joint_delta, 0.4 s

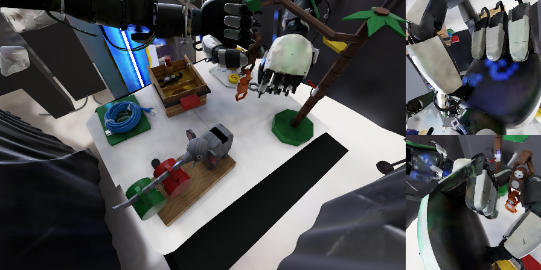R joints -27 -87 57 -147 -30 -27, 481 70 190, 97 -14 -18, -14 -99 2, 19, tips 15 94 76, 16 48 80, 15 73 13, 34 72 4, 50 73 -9. L joints 36 -66 91 73 -38 -10, 463 181 40, -52 -41 -75, 67 -74 -5, 19, tips 36 -97 66, 34 -50 68, 19 -73 9, 32 -72 -5, 47 -70 -19. Camera 668 -182 402, -41 33 -85, 60 80 2

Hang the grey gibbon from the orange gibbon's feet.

R519466524509517488481t500500500 L500500500500500500481t500500500
